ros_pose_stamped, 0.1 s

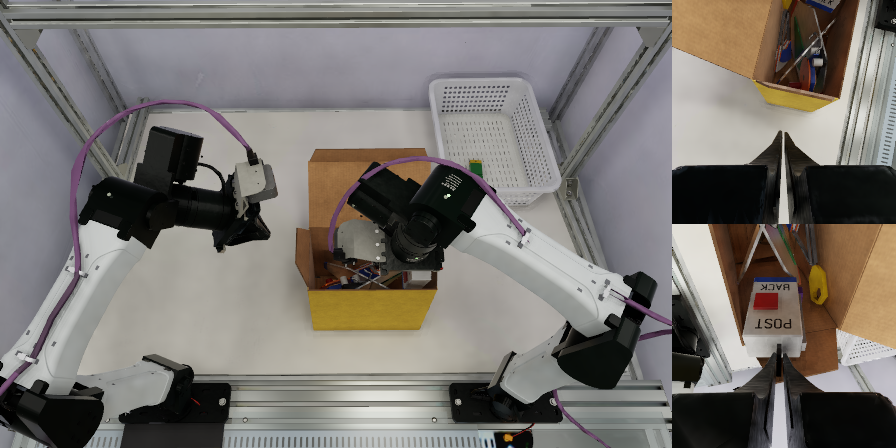R 180 -132 263, 23 5 -97, 97 2 23, 4. L 212 120 296, 20 -79 -58, -97 -24 1, 0. Camera -167 1 954, 51 1 -86, 0 -100 -1
right_pose: {position: {x: 0.1803, y: -0.1325, z: 0.2628}, orientation: {x: 0.694, y: 0.710, z: 0.099, w: 0.066}}
right_gripper: {position: 0.0038}
left_pose: {position: {x: 0.2121, y: 0.1197, z: 0.2960}, orientation: {x: 0.701, y: -0.545, z: 0.361, w: 0.285}}
left_gripper: {position: 0.0000}

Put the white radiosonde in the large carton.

right_pose: {position: {x: 0.1788, y: -0.1354, z: 0.2568}, orientation: {x: 0.694, y: 0.712, z: 0.086, w: 0.065}}
right_gripper: {position: 0.0000}
left_pose: {position: {x: 0.2120, y: 0.1197, z: 0.2960}, orientation: {x: 0.701, y: -0.545, z: 0.361, w: 0.284}}
